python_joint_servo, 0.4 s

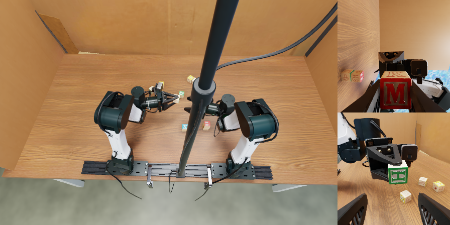R joints 11 99 21 74 -65 0, 283 -36 160, 24 97 -3, 97 -24 -5, 60. L joints -12 103 28 72 68 -89, 302 25 168, 18 -98 -1, 2 0 100, 29. Camera -196 30 930, 49 3 -87, 3 -100 -1
right.servo_j([0.201, 1.726, 0.373, 1.297, -1.127, 0.002])
right.gripper.move(0.060)
left.servo_j([-0.206, 1.798, 0.496, 1.264, 1.180, -1.549])
left.gripper.move(0.029)

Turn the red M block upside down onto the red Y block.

right.servo_j([0.196, 1.708, 0.389, 1.298, -1.129, -0.004])
left.servo_j([-0.205, 1.798, 0.496, 1.265, 1.182, -1.550])
left.gripper.move(0.000)
